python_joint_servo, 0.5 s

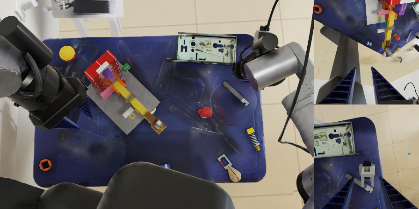R joints -64 -38 61 -65 -61 66 -57, 492 -178 78, 26 4 -97, 15 -99 0, 56. L joints -53 104 -37 -135 124 70 -14, 209 187 338, -10 -34 -93, 83 -54 11, 34. Camera 138 -1 1166, 18 5 -98, 28 -96 0
right.servo_j([-1.118, -0.659, 1.057, -1.139, -1.065, 1.152, -0.991])
right.gripper.move(0.056)
left.servo_j([-0.920, 1.818, -0.644, -2.363, 2.162, 1.220, -0.238])
left.gripper.move(0.034)

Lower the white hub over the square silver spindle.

right.servo_j([-1.116, -0.589, 1.069, -1.005, -1.059, 1.096, -1.056])
